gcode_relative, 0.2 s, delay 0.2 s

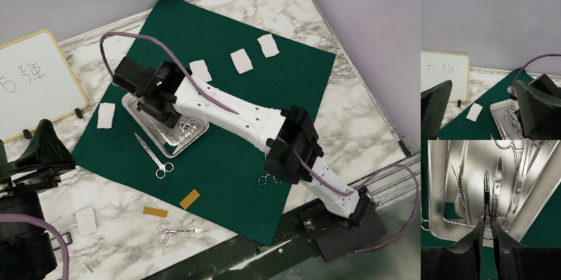R 398 0 69, 22 12 -97, 56 -83 2, 13. L 358 222 372, 99 -8 12, -10 -97 24, 88. Camera 155 -2 774, 21 -9 -97, -40 -91 0

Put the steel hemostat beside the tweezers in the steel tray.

T1 G91 G1 X0.7 Y0.4 Z-5.9 A0.2 B-0.1 C0.2 S0.0
